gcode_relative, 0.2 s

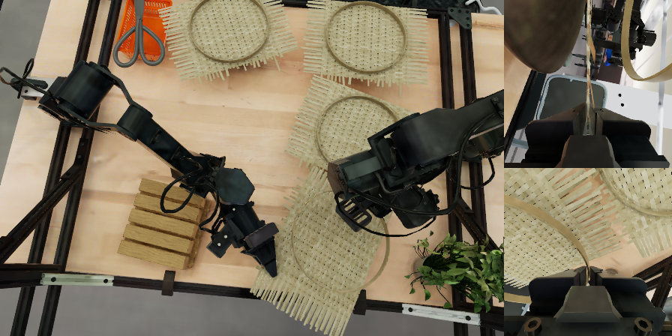R -187 -213 143, -32 -16 -93, 62 -78 -8, 2. L -315 -23 109, -81 -57 -14, -1 -22 98, 2. Camera -305 20 829, 25 2 -97, 9 -100 1

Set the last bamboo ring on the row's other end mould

T1 G91 G1 X-9.9 Y9.2 Z-21.7 A1.3 B0.4 C0.0 S0.0
T2 G91 G1 X-0.4 Y-0.2 Z-5.1 A-0.3 B0.0 C0.0 S0.0
